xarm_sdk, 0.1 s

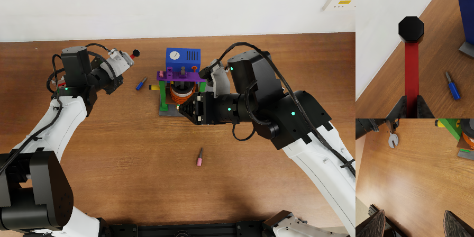R 290 -11 294, 30 68 -67, 26 -74 -62, 52. L 503 198 168, 75 -37 -55, -65 -60 -47, 12. Camera 70 30 787, 37 -2 -93, -3 -100 1
right.set_servo_cartesian([290.4, -10.9, 294.2, -137.3, -23.4, -0.4])
right.set_gripper_position(439)
left.set_servo_cartesian([502.8, 197.9, 168.1, -139.8, -43.7, -77.4])
left.set_gripper_position(99)

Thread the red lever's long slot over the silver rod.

right.set_servo_cartesian([289.9, -8.6, 323.9, -131.5, -11.5, -2.8])
right.set_gripper_position(440)
left.set_servo_cartesian([469.5, 177.3, 206.7, -124.6, -40.1, -97.3])
left.set_gripper_position(0)
